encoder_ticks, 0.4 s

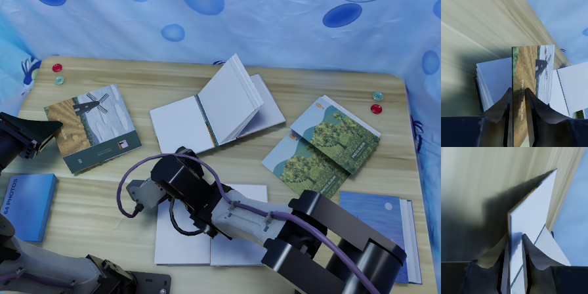R joints 60 111 53 20 14 -69, 299 139 32, 59 53 -60, 55 27 79, 15. L joints 55 106 53 4 61 -13, 333 437 77, 90 -24 -36, 15 -60 79, 15. Camera 56 0 719, 36 6 -93, 8 -100 -4
2731,3314,2655,2271,2210,1258,15,2671,3253,2654,2094,2743,1899,15

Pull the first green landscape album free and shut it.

2734,3316,2667,2287,2202,1259,0,2665,3261,2639,2040,2781,1959,0
